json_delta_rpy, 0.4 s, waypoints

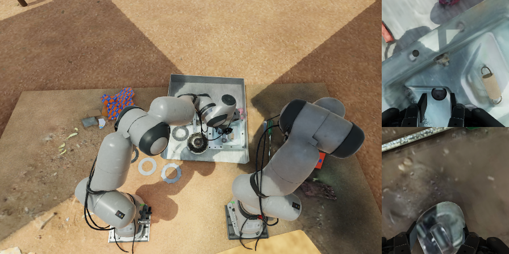R 312 -646 8, 0 0 -100, 86 -51 0, 65. L 431 -212 40, 1 -1 -100, -56 -83 0, 38. Camera -93 -31 1139, 46 0 -89, -3 -100 -1

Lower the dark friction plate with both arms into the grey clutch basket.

{"right": {"position": {"x": 0.9, "y": -0.8, "z": 5.1}, "rotation": {"roll": 0.0, "pitch": 0.0, "yaw": 0.1}, "grip": 0.28}, "left": {"position": {"x": 8.3, "y": 6.7, "z": 91.6}, "rotation": {"roll": 0.1, "pitch": 0.0, "yaw": 0.0}}}
